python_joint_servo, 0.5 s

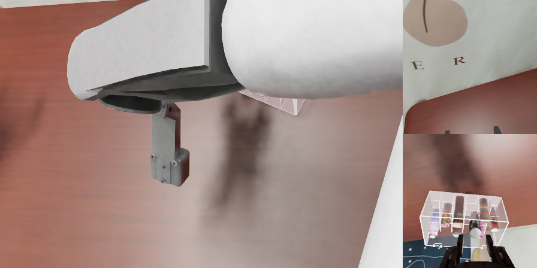R joints 109 16 -132 -103 -8 20 57, 458 -80 123, 48 -15 -87, 31 95 0, 36. L joints 7 20 -20 -118 2 54 -41, 471 325 166, 80 -20 -57, -27 -96 -4, 70. Camera 146 -203 707, 33 23 -92, 8 -97 -22
right.servo_j([1.903, 0.275, -2.296, -1.803, -0.146, 0.346, 1.002])
right.gripper.move(0.036)
left.servo_j([0.128, 0.348, -0.351, -2.057, 0.038, 0.935, -0.719])
left.gripper.move(0.070)

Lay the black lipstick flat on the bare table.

right.servo_j([1.796, 0.283, -2.278, -1.709, -0.227, 0.311, 1.001])
